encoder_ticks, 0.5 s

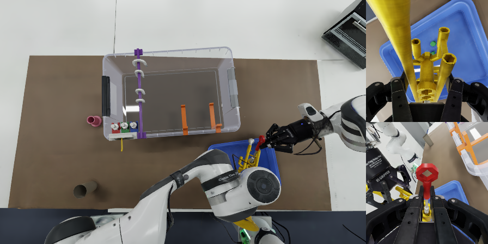R joints 2 13 -20 -111 53 71 -97, 462 -307 229, -38 86 -35, 78 9 -62, 12. L joints -35 34 -40 -80 8 118 133, 319 -262 174, -15 -25 -96, 32 90 -29, 57. Camera 460 4 891, 13 -1 -99, 1 -100 1
2067,2195,1825,785,2650,2854,942,12,1652,2434,1593,1135,2136,3386,3559,57

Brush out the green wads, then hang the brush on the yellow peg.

2074,2161,1820,675,2618,2920,863,0,1653,2434,1593,1135,2136,3386,3559,16
